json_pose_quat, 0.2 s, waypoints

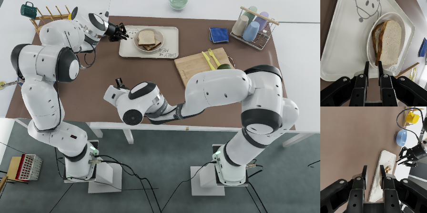R 257 176 198, 73 31 -61, 56 25 79, 24. L 652 197 110, 29 -60 -75, 32 -68 66, 17. Camera -289 -27 1125, 43 1 -90, 3 -100 1
{"right": {"position": [0.257, 0.176, 0.198], "rotation": [0.243, 0.493, 0.751, 0.366], "gripper": 0.024}, "left": {"position": [0.652, 0.197, 0.110], "rotation": [0.344, 0.913, 0.205, 0.080], "gripper": 0.017}}

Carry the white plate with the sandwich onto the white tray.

{"right": {"rotation": [0.242, 0.493, 0.751, 0.366]}, "left": {"position": [0.645, 0.201, 0.114], "rotation": [0.340, 0.915, 0.203, 0.076]}}
